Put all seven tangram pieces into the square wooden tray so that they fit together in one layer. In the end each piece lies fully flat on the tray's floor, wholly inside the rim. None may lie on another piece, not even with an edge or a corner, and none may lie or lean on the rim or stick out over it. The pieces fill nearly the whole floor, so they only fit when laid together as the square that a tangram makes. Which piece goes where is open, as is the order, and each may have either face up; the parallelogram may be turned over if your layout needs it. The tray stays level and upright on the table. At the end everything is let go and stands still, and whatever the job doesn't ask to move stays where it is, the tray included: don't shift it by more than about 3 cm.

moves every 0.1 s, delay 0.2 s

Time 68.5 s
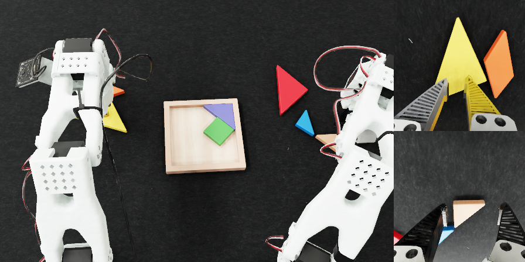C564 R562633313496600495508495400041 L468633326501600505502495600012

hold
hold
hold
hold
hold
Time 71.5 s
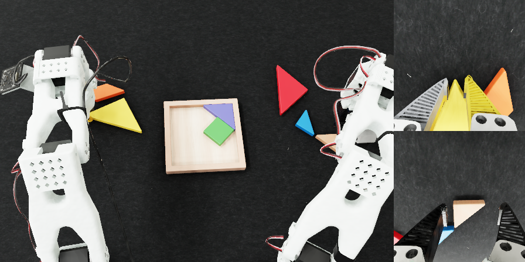C564 R562633313496600495508495400041 L460637326501600504501496600012

L497488502
L507490500
L517491500
L529494498501501500500
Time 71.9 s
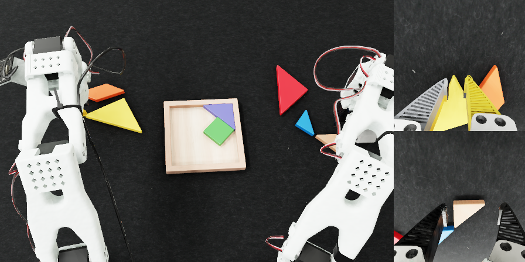C564 R562633313496600495508495400041 L459633326501600505500495600012

L535499496501501500500
L529507497499501500500
L520514497497500500500
L509510498
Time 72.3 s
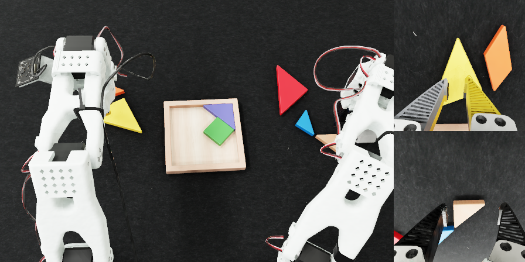C564 R562633313496600495508495400041 L470631326501600506501494600012

L502504498
hold
hold
hold
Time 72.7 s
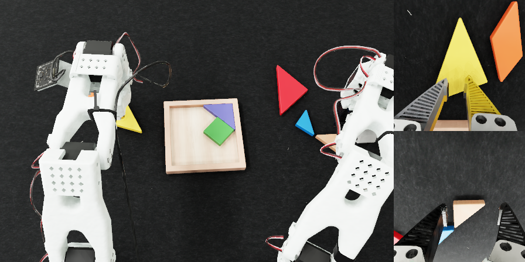C564 R562633313496600495508495400041 L474633325501600505500495600012

hold
L495495506503495500521
L489489513507489499521
L481489522514481499515
L476494528518477498500
L479503518511481498500
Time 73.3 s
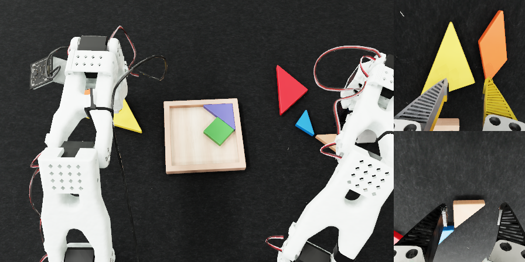C564 R562633313496600495508495400041 L471631329501599512490488599030

L484509505503486498500
L493506501500494499500
L499503499
hold
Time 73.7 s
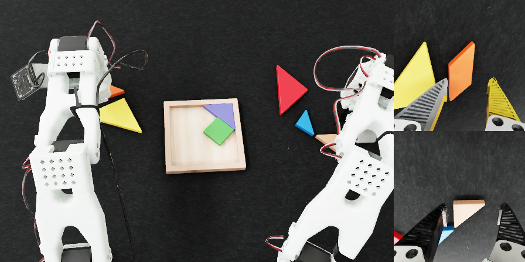C564 R562633313496600495508495400041 L464632335499597524467477592032

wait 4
L501503499499501500500
L502507499498501500500
L502511499
L502514500
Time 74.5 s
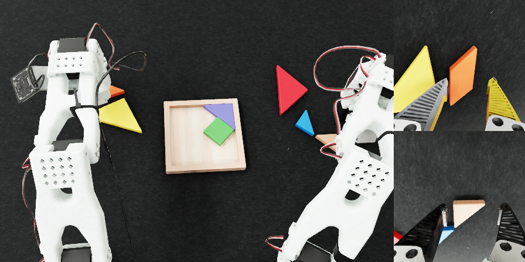C564 R562633313496600495508495400041 L464633335499597523466478592032

L502508500
L500503499
hold
hold
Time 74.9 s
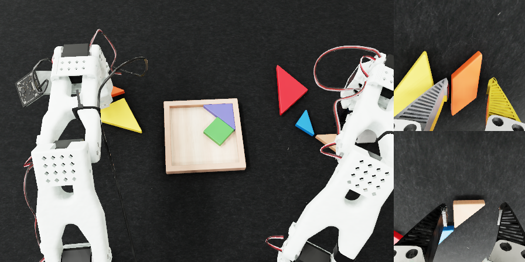C564 R562633313496600495508495400041 L464637335499597522467479592032

hold
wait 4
L501500501500500500495
L500500500500500500495
L500500500499500500495
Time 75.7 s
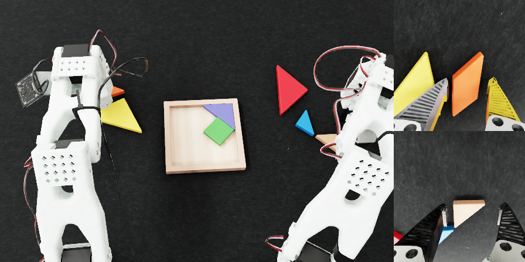C564 R562633313496600495508495400041 L464637334499598522467479592031

L500499501500500500495
L500500501500500500495
L500500500500500500495
L500500500500500500495
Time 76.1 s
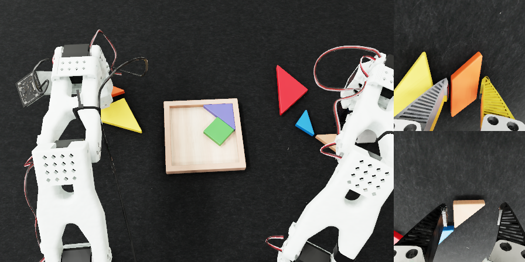C564 R562633313496600495508495400041 L464637335499597522467479592024

L500500500500500500495
L500499500500500500495
L500494500501500500508
L500490499
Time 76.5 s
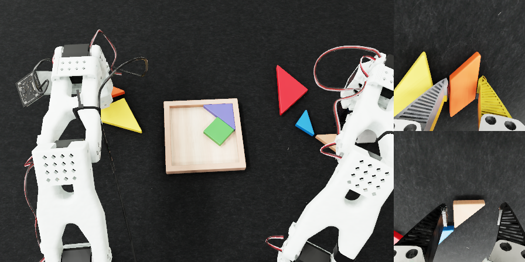C564 R562633313496600495508495400041 L464637335499597522467479592023

L500485499502500500500
L500483499502500500500
L500490499
L500497500
